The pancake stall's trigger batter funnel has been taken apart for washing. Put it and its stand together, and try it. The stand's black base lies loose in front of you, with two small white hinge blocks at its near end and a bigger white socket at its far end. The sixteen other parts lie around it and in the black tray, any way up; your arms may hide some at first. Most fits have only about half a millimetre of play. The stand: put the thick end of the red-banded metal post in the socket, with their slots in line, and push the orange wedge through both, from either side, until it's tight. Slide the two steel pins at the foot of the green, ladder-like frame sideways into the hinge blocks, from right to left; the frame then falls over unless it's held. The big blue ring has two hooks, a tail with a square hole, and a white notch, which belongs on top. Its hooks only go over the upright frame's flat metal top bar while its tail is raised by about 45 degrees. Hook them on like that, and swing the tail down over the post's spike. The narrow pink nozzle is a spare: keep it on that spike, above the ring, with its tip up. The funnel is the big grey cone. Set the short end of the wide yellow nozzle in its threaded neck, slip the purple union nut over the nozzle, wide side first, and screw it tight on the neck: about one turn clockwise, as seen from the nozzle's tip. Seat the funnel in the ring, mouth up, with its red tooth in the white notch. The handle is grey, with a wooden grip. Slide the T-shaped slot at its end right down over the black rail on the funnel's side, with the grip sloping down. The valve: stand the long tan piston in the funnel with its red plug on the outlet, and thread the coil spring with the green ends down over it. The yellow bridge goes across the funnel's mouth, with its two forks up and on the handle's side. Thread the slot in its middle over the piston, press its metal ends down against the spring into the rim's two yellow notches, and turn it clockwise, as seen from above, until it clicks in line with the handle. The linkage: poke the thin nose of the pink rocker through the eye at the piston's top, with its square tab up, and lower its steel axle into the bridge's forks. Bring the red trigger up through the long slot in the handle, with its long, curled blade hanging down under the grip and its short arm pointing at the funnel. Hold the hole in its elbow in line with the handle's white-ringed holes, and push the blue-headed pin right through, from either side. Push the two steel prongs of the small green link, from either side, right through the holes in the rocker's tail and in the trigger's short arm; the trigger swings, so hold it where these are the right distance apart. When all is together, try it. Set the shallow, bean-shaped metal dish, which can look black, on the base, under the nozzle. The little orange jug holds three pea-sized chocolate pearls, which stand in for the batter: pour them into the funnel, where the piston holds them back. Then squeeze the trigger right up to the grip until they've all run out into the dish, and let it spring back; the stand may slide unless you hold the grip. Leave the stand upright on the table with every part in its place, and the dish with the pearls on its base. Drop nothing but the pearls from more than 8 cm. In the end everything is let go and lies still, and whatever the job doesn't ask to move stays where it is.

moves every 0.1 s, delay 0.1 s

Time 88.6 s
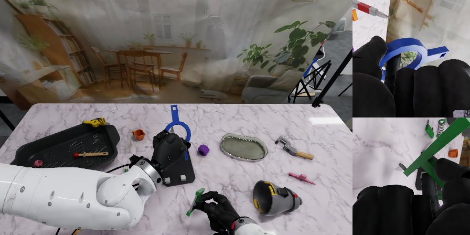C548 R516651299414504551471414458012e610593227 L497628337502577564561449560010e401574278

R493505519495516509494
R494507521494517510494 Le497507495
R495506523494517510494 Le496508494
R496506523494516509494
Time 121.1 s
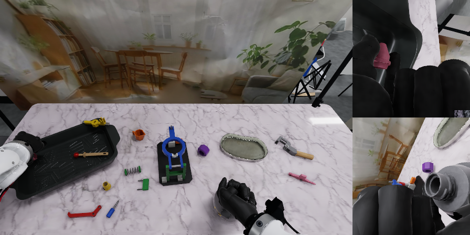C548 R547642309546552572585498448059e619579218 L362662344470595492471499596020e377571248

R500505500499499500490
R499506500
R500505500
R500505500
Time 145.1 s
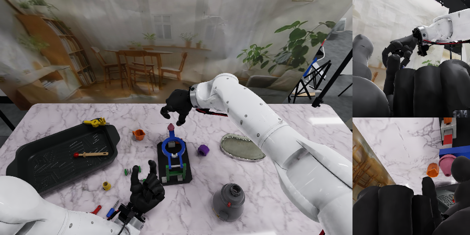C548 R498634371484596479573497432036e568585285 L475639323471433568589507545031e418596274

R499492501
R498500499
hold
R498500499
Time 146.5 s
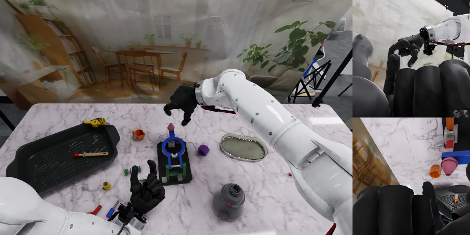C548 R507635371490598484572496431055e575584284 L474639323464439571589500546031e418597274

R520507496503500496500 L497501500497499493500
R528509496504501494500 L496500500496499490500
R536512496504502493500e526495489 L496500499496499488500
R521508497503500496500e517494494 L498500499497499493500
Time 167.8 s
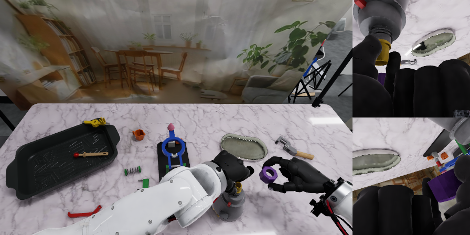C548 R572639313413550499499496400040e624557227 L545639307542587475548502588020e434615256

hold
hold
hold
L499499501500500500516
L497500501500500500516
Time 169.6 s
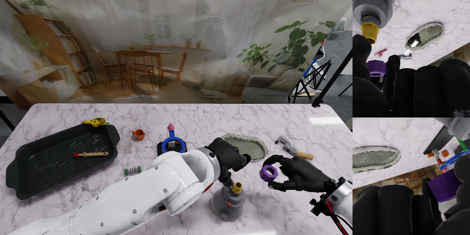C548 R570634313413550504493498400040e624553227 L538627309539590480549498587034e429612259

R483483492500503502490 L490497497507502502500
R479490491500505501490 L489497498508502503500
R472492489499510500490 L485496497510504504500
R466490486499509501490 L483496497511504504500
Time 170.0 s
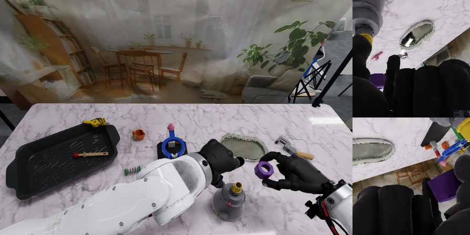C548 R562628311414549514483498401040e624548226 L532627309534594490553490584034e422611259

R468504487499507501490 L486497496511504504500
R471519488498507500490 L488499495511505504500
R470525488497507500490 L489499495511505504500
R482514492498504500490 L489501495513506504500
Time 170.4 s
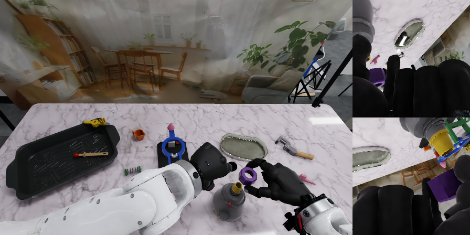C548 R550633306417551522472496404040e624553226 L526626308528596504558480579034e414608257

R493504496 L490502494515507505500
L491505492515508506500
L493505491515509506500
L494507492515509505500
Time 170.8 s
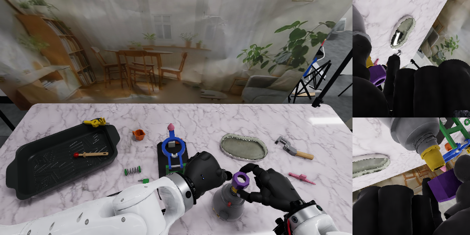C548 R548634305416550522472495404040e624557226 L522627306522595523568468566034e407605256

L495508492515509505500
L496510491515509506500
L497510491515510506500
L498512491514510506500
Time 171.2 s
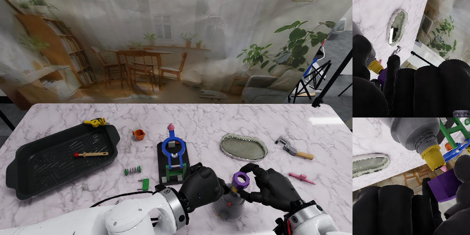C548 R548634305417550522472496404040e624557226 L520630303520589542579460547034e402602255

L498513492513510506500
L500514491513511506500
L500515492513511506500
L501516492513511505500
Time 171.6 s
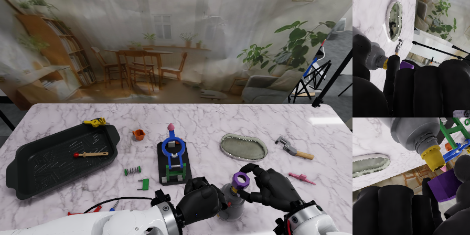C548 R548634305417550522472495404040e624557226 L521635300520580556588460526034e400600255

L501516492513512506500
L502518491512512507500
L503518492512512506500e500500500
L504519491512512506500e502501501
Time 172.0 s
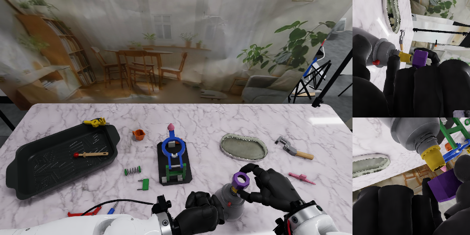C548 R548634305417550522472495404040e624557226 L522641296525570567594465502034e399599256

L504520491512512506500
L507522490511513507500
L508523491511513507500
L510524491511514507500
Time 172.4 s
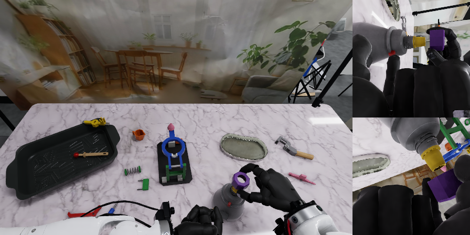C548 R548634305417550522472495404040e624557226 L524649292531561573595475480034e402599258

L511526491510514507500
L512525492509512507500
L512523494508510506500
L510519495506509505500
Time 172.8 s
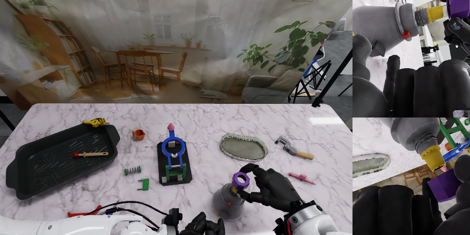C548 R548634305417550522472495404040e624557226 L529659289539554574591488461034e407601262

L505511497503505503500
L504508498503504502500
L506508497504505502500
L506509497503504502500
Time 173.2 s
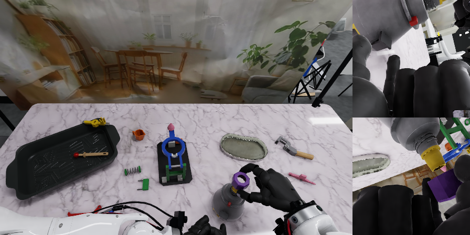C548 R548634305417550522472495404040e624557226 L531664288542552574588494454033e410601264

L504507498502503502500
L504506497502504502500e508496511
L504506498503504502500e508494512
L504506499503503502500
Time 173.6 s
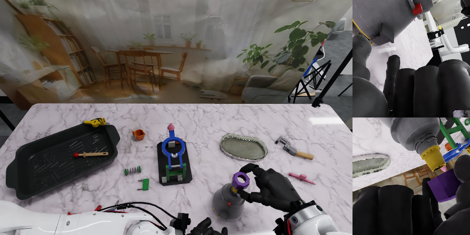C548 R548634305417550522472495404040e624557226 L533666287545551574586498449033e413601266

L503506498502503501500
L502503499
hold
hold
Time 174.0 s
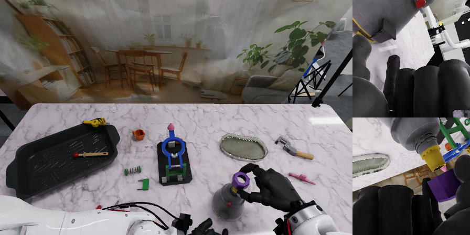C548 R548634305417550522472495404040e624557226 L534668287546550573585499448033e415601268

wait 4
L506502506
L510504511501499501500
L508503511
L505502511
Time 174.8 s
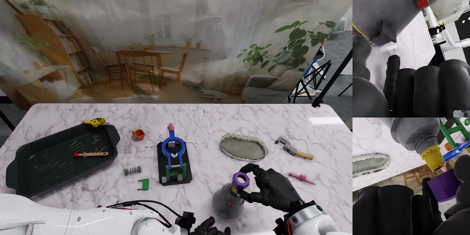C548 R548634305417550522472495404039e624557226 L536669289546550574585501447033e418601269

L505502511e509496509
L505501510e509495509
L503501507
L502502506
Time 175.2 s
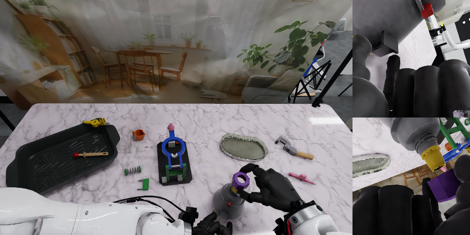C548 R548634305417550522472495404039e624557226 L538670292545550574585501448033e421601271

L501503503500500500490
L500504501500500500490
L499505500499500500480
L500505498499500500484
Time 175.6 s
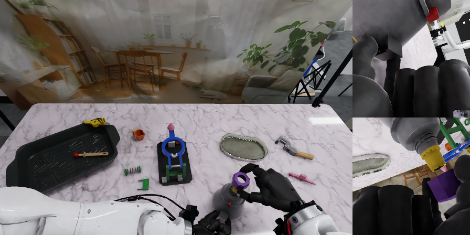C548 R548634305417550522472495404039e624557226 L538671293545549574585500447016e422601272

L500504498500500500494
L499503499500499500494
L498503499499499501494
L498503499e501498503
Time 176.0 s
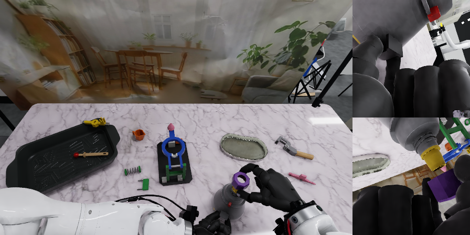C548 R548634305417550522472495404039e624557226 L539671293546549574585500448016e422601272

L499503499e501497503
L498503498
L498503499
L498503499
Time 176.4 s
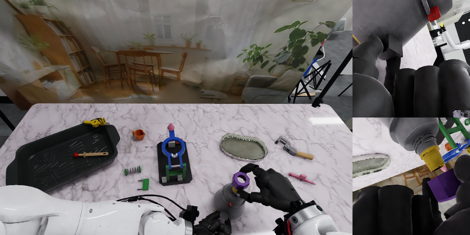C548 R548634305417550522472495404039e624557226 L539671293545549574585500448016e423600272

L498503499
L498503499
L498503499
R500503499 L498503499
R501506499499500499490 L498503499
R501506498 L498503499
R501506499 L498503499
R500507499 L498503499
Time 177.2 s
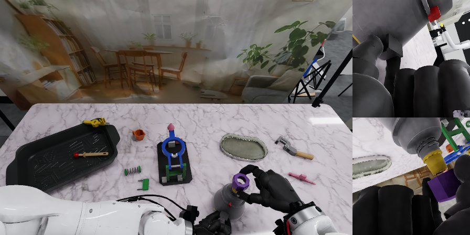C548 R549636305417551522471495404039e624559226 L539671293545549574585500448016e423600272

R500506500 L498503499
R500506500 L498503499
R500507500 L498503499
R500506499 L498503499
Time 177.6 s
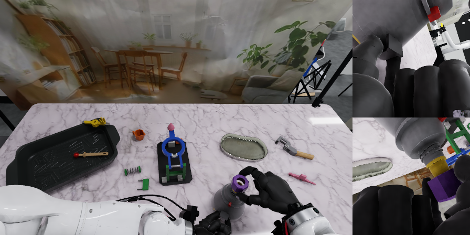C548 R549638305417551522471495404039e624561226 L539671293545549574585500448016e423600272

R500506499 L498503499
R500507500 L498503499
R500506500 L498503499
R500505500 L498503499
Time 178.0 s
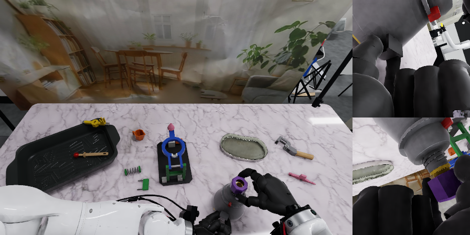C548 R549641305417551522471495404039e623563226 L539671293545549574585500448016e423600272

R499506499 L498503499
R499506499 L498503499
R500506499 L498503499
R500507500 L499503499
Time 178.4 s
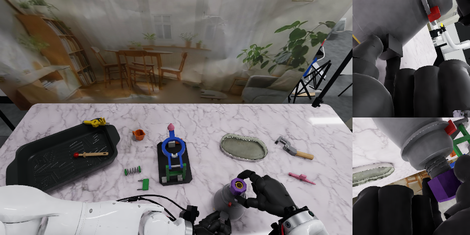C548 R549643305417551522471495404039e623565227 L539671293545549574585500448016e423600272

R500506500 L499503499
R500506500 L498503499
R500506500 L498503499
R500500500 L499503499
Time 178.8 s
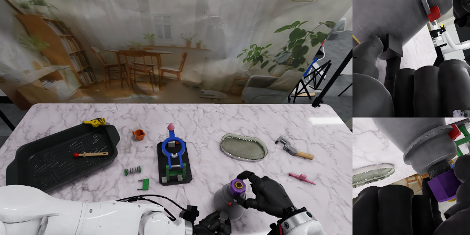C548 R548645306417551523472496404039e623566227 L539671293545549574586500448016e423600272

R500500500500500500490 L499503498
L499503498
L499503498
L498503498
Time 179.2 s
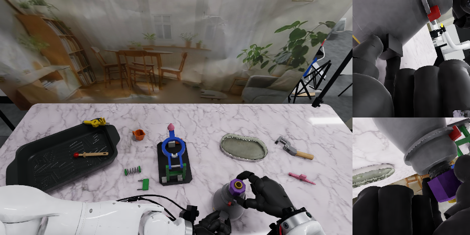C548 R549645305417551523471496404039e623567227 L539671293545549574586500448016e423600272

L498503498
R500500500500500500514 L499503498
R500500500500500500510 L499503498
L499503498
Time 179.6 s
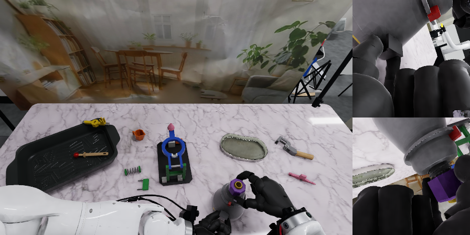C548 R549645305417551523471496404043e623567227 L539671293545549574586500448016e423600272

L499503498
L499503498
L498503498
R501501500500500500512 L498503498
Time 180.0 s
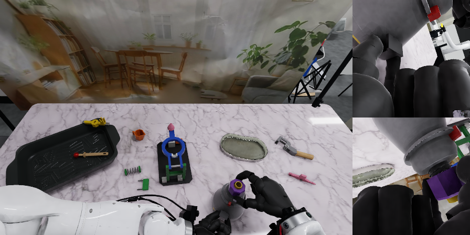C548 R549645305417551523471496404043e623567227 L539671293545549574586500448016e423600272

R501503499500500500512 L499503498
R502505499500500500506 L499503498
R503507498 L499503498
R511495497 L499503498
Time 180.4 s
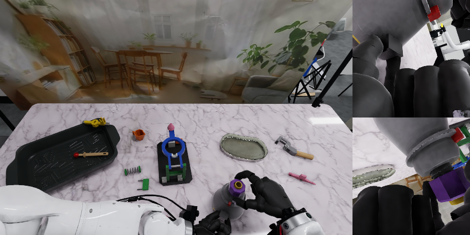C548 R549646305417551523472496404052e623565226 L539671293545549574586500448016e423600272

R517484495 L499503498
R520477495 L498503498
R519476495 L498503498
R511486497 L499503498
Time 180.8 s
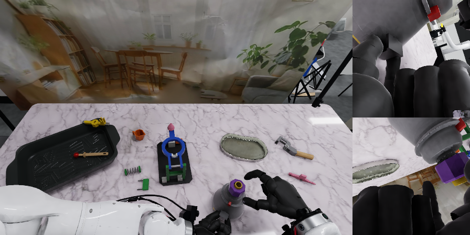C548 R557639303417551523471496404052e624558226 L539671293545549574585500448016e423600272

R503495499 L499503498
L499503498
L499503498
L499503498
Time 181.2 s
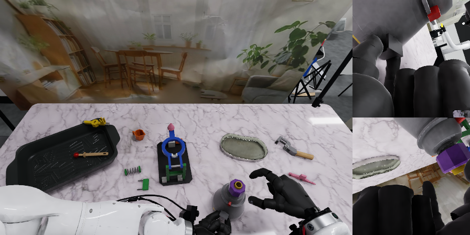C548 R558638303417551523471496404052e624554226 L539671293545549574585500448016e423600272

L498503498
L498503498
L499502498
L499502498
R498499500503493498500 L499503498
R497498500506487495500 L499503498
R501498503508485493500 L499503498
R501498504509485493500 L499503498
R501498504508485493500 L498503498
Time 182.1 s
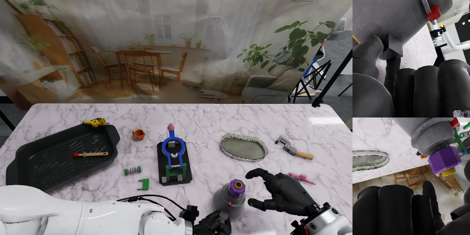C548 R556636303417556510493508401052e624554226 L539671293545549574585500448015e423600272

R500498504508485494500 L498503498
R499497505508485494500 L499502498
R500498505508485494500 L499502498
R499497505509485494500 L499503498
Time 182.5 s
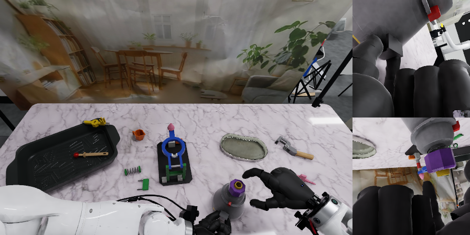C548 R555635303422562497518518403052e624555227 L539671293545549574585500448015e423600272

R499498505509485494500 L499503498
R499497504508485494500 L499502498
R499497505508486494500 L499503498
R499497505509485494500 L499503498
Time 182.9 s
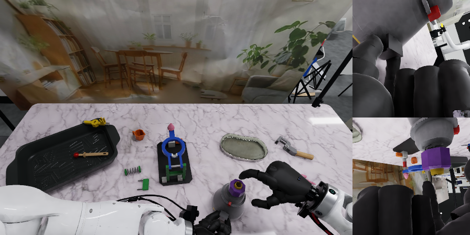C548 R554635303429569488541526412052e624558228 L539671293545549574585500448015e423600272

R498497505509485494500 L499502498
R499496506508485494500 L498503498
R498495506508485495500 L499503498
R498495506509485495500 L499502498
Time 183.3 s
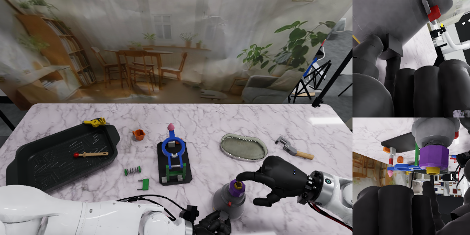C548 R552634303440577480563530428052e623562230 L539671293545549574585500448015e423600272

R498495506509485495500 L499502498
R498495506509486494500 L499503498
R497495506509486494500 L499503498
R496495505508485495500 L499502498
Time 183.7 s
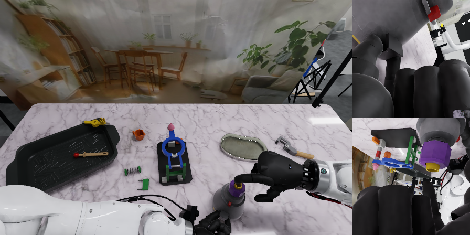C548 R551633304452585477580531448052e622566233 L539671293545549574585500448015e423600272

R497495505508485495500 L499503498
R497495505509485495500 L499503498
R496495505508485495500 L499502498
R496495505508485495500 L498503498
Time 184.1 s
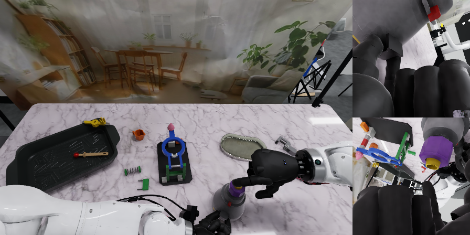C548 R550632304465591477592528472052e620570238 L539671293545549574585500448015e423600272

R496495505508484495500 L499503498
R496496504508484495500 L499502498
R495495504508485495500e495497519 L499502498
R496496503508485495500e496494519 L499503498
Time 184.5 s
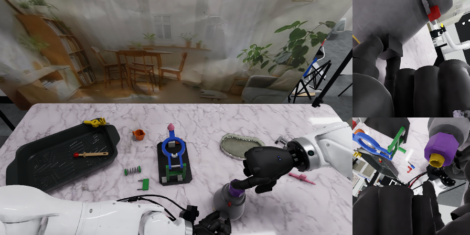C548 R549630305477595481597523496052e618572244 L539671293545549574585500448015e423600272

R496497503508484494500 L499503498
R495496503508484494500 L499502498
R495495503508484495500 L499503498
R495496502508484495500 L499503498
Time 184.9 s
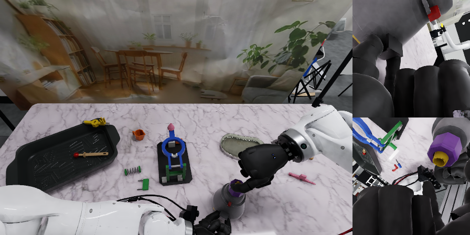C548 R548629306489599488597513521052e616570252 L539671293545549574585500448015e423600272

R495497502508484494500e495486519 L499502498
R495496502508484494500e495478521 L498503498
R496496501508483494500 L499503498
R497498501505490496500 L499502498
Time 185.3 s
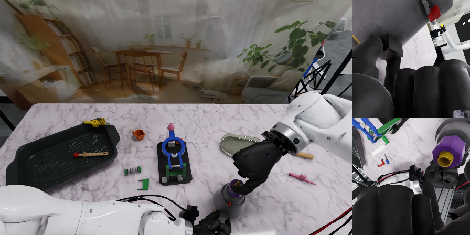C548 R546627307499600499590502543052e614566258 L539671293545549574585500448015e423600272

R499499500501497499500 L499502498
L499503498
L499503498
L499502498
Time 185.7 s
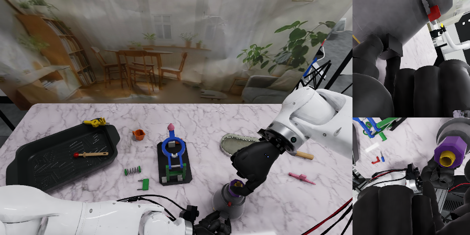C548 R546627307500600500589500546052e613563260 L539671293545550574585500448015e423600272

L498502498
L499503498
L499503499
R497511503 L499502499
R495522505500499499500 L499503499
R498517502 L499503499
R499515502 L499503499
R499516504e495496509 L498502499
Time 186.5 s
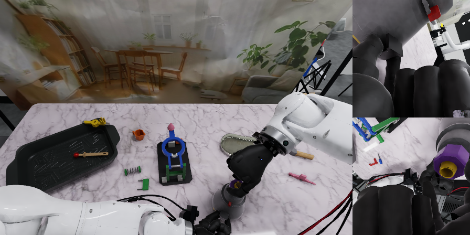C548 R545633308500600500588500547053e611565263 L539671293545549574585500448015e423600272

R498514503e495493509 L498502499
R501511503 L499503499
R500510503 L499503499
R499510503 L499502499
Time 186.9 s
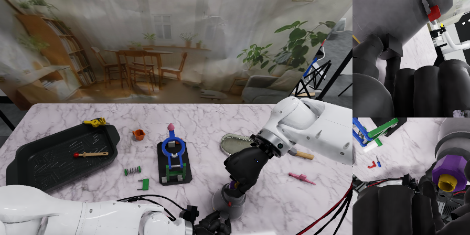C548 R544638309500600500588500547053e610564266 L539671293545549574585500448015e423600272

R499509502 L498503499
R500508501e497495506 L499503499
R501505498500500500494e499492503 L499502499
R504502497500500499494 L498502499
